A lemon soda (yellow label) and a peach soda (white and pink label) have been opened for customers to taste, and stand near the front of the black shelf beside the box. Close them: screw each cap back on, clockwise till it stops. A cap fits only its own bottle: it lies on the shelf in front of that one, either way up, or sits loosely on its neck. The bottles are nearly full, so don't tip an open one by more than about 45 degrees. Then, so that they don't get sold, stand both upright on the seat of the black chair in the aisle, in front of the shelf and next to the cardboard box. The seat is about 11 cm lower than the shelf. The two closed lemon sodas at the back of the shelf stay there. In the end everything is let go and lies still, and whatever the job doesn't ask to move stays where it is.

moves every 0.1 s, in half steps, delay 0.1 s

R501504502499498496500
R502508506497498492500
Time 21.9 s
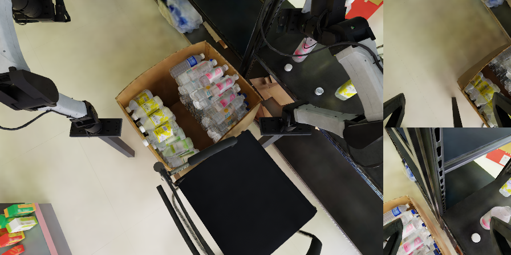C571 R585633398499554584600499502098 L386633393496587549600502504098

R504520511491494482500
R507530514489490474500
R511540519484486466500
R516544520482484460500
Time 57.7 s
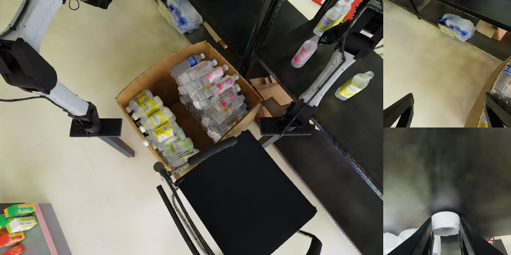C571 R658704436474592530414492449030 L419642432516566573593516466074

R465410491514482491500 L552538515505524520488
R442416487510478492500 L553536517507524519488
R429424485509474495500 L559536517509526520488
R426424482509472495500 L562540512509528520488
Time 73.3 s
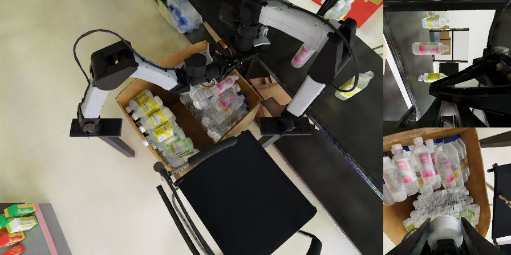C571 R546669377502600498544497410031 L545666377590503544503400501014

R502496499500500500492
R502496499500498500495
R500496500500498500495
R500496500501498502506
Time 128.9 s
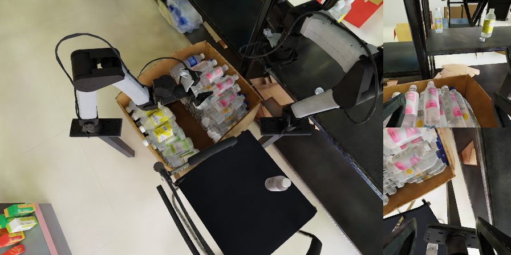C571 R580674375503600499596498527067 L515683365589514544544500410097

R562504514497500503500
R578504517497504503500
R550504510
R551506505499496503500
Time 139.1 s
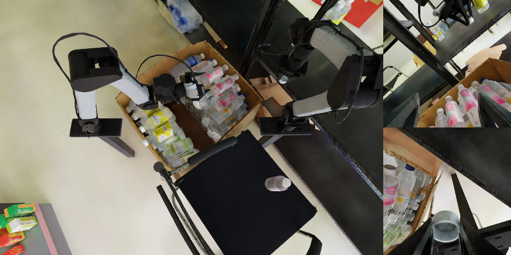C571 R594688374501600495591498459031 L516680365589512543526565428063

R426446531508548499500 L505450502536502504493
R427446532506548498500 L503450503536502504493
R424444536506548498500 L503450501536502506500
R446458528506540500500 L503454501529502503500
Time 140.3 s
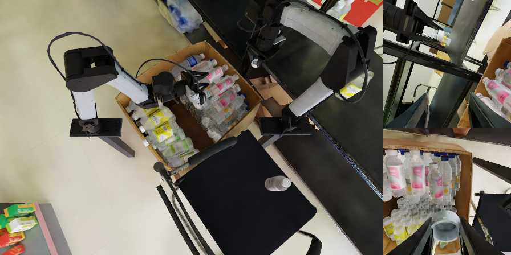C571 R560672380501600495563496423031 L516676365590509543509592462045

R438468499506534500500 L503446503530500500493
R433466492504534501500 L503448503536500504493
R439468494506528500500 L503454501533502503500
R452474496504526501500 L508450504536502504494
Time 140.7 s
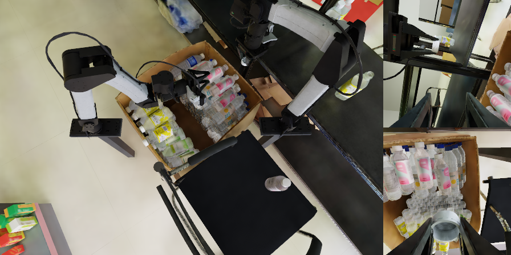C571 R552669380501600496554496416031 L517674365590508543504596474039

R462476494504524499500 L513450506538502506494
R471478497506516500500 L534448518536500504495
R482482498506510500500 L547454526531500504500
R492484501506508500500 L540466524522500501500
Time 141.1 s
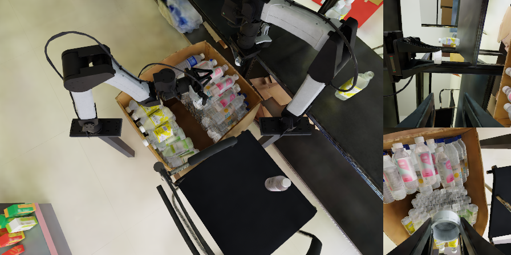C571 R547668379501600496546496411031 L522667367590503544501600493032

R492484503506504500500 L535492526512500504500
R492484503 L531506523506500504500
R492484501 L535500521
R496488501 L530498519
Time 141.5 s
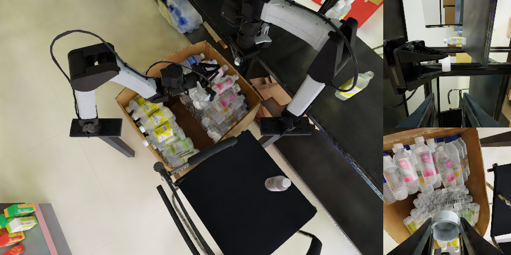C571 R546667379500600497544497410031 L527667370590502544499600498032

R501494502 L525498517
R503496503 L517500513
R503498503 L515500512
R501498504 L517500513
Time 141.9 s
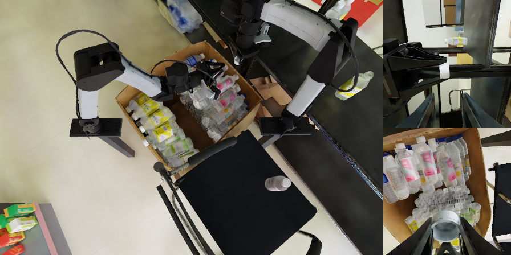C571 R545666379501600498544498410031 L530666371590502544499600499032

L518500515
L518500515
L513500512
L510500509
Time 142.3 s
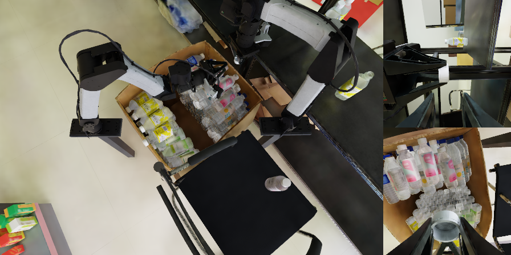C571 R546666379501600499544498410031 L533667372590502544499600499032

L506500506
L505500507
L503502508
L505502507
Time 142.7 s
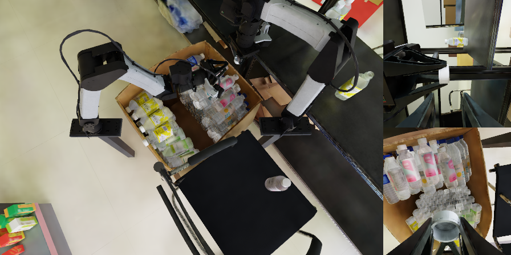C571 R546666379501600499544498410031 L533666373590502544499600499032

L502502506
hold
hold
hold
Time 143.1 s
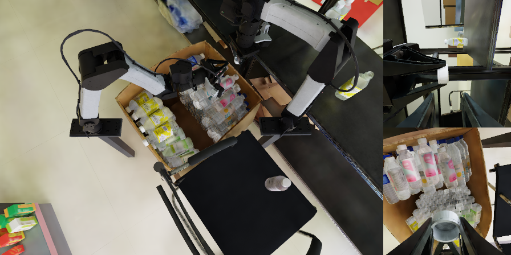C571 R546666379501600499544498410031 L533667373590502544499600499032

hold
L505498502
L510496503
L517492507
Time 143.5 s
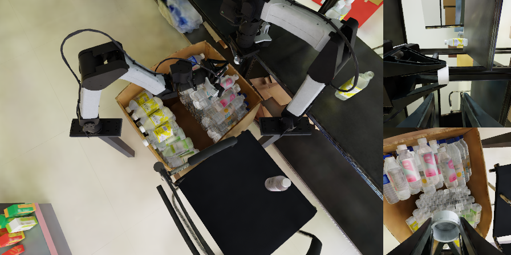C571 R546666379501600499544498410031 L534666373590502544499600499032

L522492509
L527492511
L526496514
L519498510
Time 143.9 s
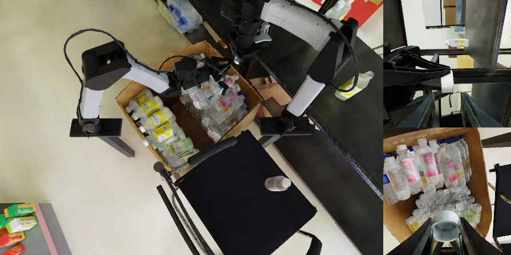C571 R546666379501600499544498410031 L538665375590502544499600499032

L516500509
L515500507
L515502507
L515502507
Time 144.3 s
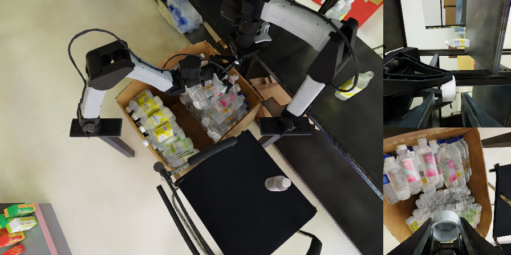C571 R546666379501600499544498410031 L541665377590502544499600499032

L515502507
L515502507
L510500505
L505502502
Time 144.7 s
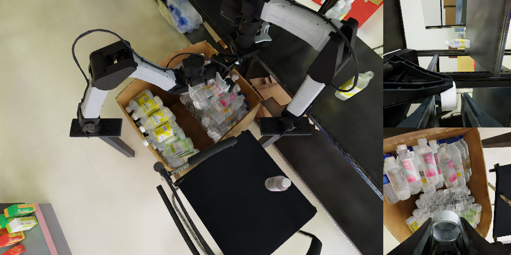C571 R546666379501600499544498410031 L544665378590502544499600499032

hold
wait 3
L500502500500500500495
L500500500500500500495
L500500500500500500494
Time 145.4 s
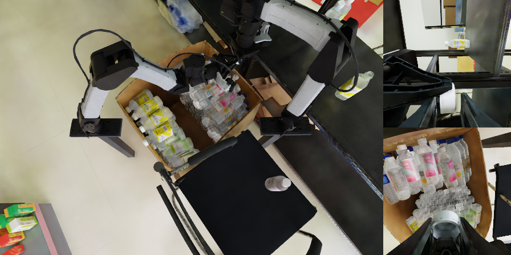C571 R546666379501600499544498410031 L544665378590502544499600498029

L500500500500500500494
L500498500500500500494
L500498500500500500494
L500498500500500500494
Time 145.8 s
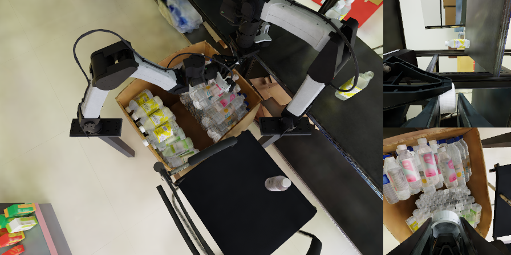C571 R546666379501600499544498410031 L544665378590502544499600498019

L500500500500500500494
L500500500500500500494
L500498500500500500494
L500498500500500500495
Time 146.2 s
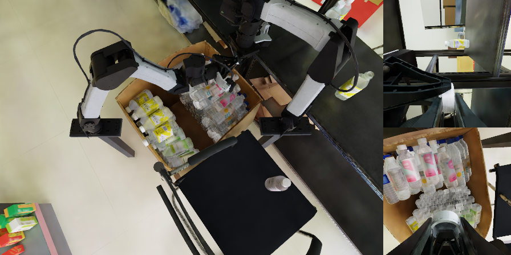C571 R546666379501600499544498410031 L544666378590502544498600498014

L500498500502500499495
L499498498502500499507
hold
hold
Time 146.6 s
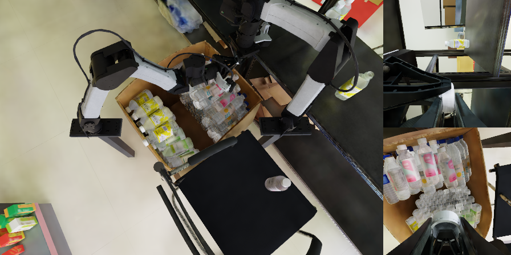C571 R546666379501600499544498410031 L544666378590502544498600498014

hold
R499500498498500501527
R499500498498500501527
R499500498500500500516
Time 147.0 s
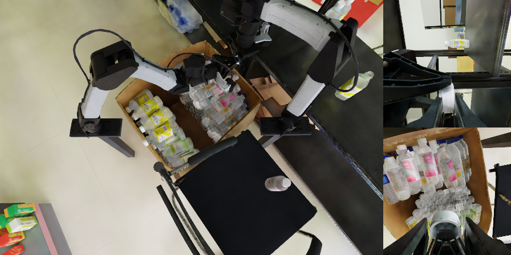C571 R546666379501600498544498410049 L544666378590502544498600498014

hold
hold
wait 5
R500500500 L498502501459500481500
L498502501418500461500
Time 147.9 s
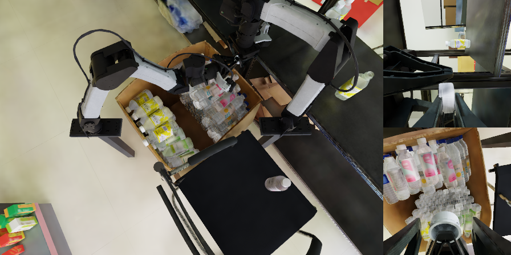C571 R546666379501600498544498410057 L544665378590502544500600496014

L498502501385500445500
L500502500367500437500
L500502500358500434500
L498502501354500431500
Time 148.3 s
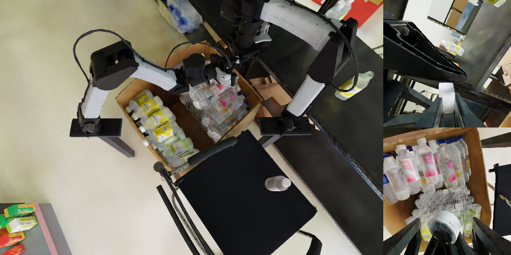C571 R546666379501600498544498410057 L544665378590501544526579444014

L498502501352500430500
L500502500352500430500
L500502500352500430500
L500502500352500430500
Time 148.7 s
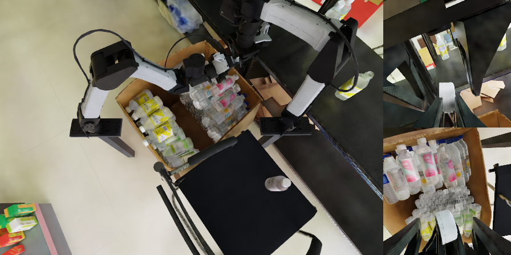C571 R546666379501600498544498410057 L544666378590501544544513411014

L498502501352500430500
L500502500352500430500
L500502500352500430500
L500502500352500430500
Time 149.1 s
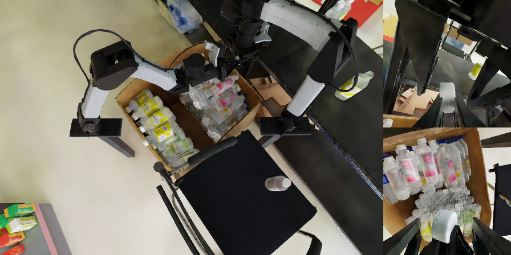C571 R546666379501600498544498410057 L544666378590501544538447425014

L498502501352500430500
L498502501352500430500
L500502500393500449500
L500502500434500468500
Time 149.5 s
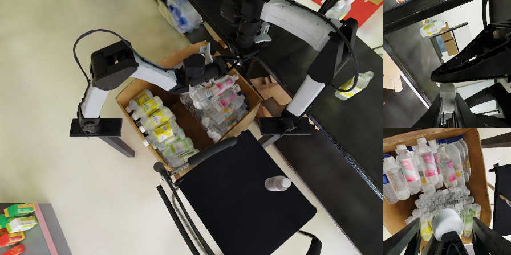C571 R546666379501600498544498410057 L544666378590502544512403480014

L498502501465500485500
L498502501483500493500
L500502500490500497500
hold
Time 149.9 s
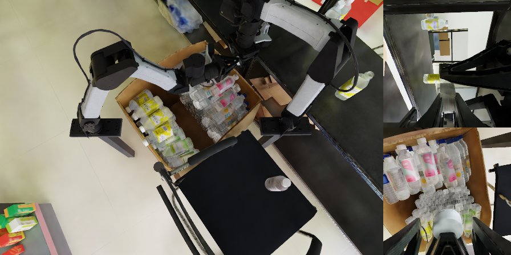C571 R546666379501600498544498410057 L544666378590502544502400500014

hold
hold
hold
R500500500500500500495
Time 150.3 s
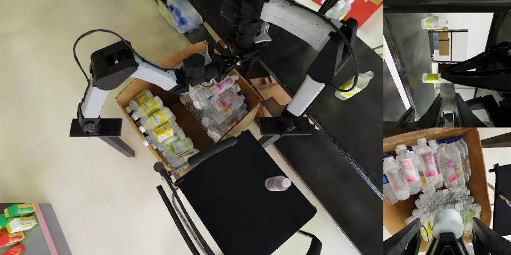C571 R546666379501600498544498410057 L544666378590502544501400502014

R502500499498500501495
R503502497498500501492
R503502497500500500492
R503502497500500500492
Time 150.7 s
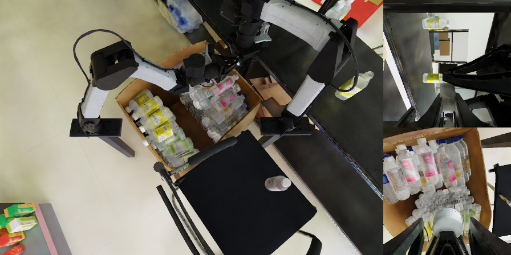C571 R546666379501600498544498410048 L544666378590502544502400502014

R505502496498500501494
R505502496
R505502496
R505502496498502501495
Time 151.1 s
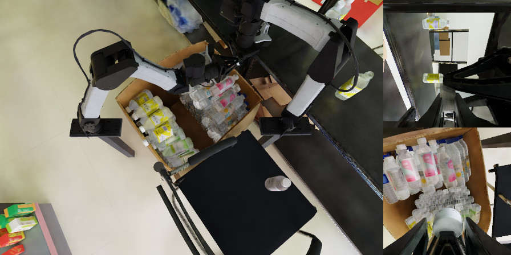C571 R546666379501600498544498410042 L544666378590503544502400502014

R505502496498502501495
R503498497500502500492
R502496499501502502492
R502496499501502502492
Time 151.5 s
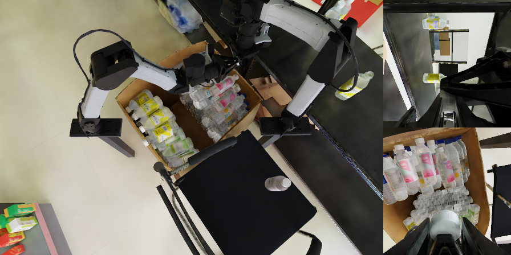C571 R546667378502600497544497410034 L544666378590503544502400502014

R502498499501500502492
R499498498500500500492
R499498498500500500495
R498498501500500500506
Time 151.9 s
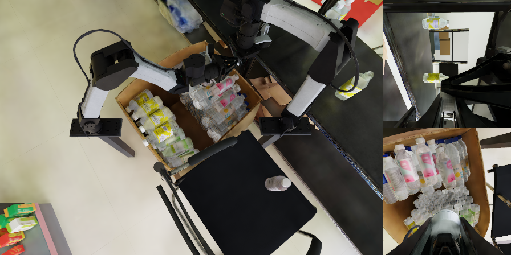C571 R546667378502600498544497410031 L544666378590503544502400502014

hold
hold
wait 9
L500498500500500500515
L498500501500500500515
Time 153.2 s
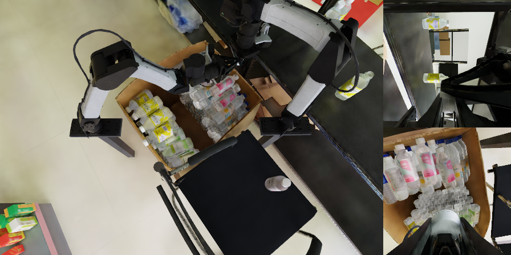C571 R546666378501600498544497410031 L544666378590503544502400502020

L500500500500500500509
hold
R502504499
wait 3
L488498496
L477498489
L459502481505500502500
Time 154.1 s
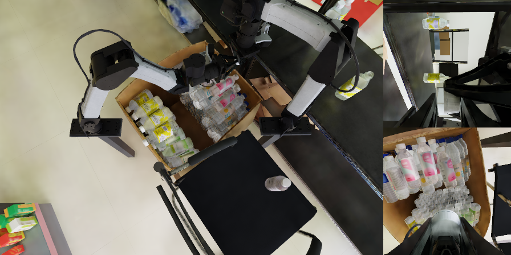C571 R546666378501600498544498410031 L544667377590503544503400502028

L448500474510500505500
R503504501500454500500 L448504472521500512508
R503504501502408499500 L450510473529500517508
R504504499499368498500 L460504478541500519510
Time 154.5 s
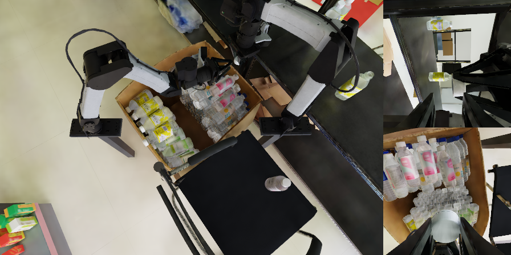C571 R546666378501600498557498418031 L535670375589506545508400496036

R504504499499346498500 L471502478546502522507
R504504499501336497500 L477504476551504524510
R502502499502332499500 L477506478554504526507
R504502499499330498500 L477506478554504526509
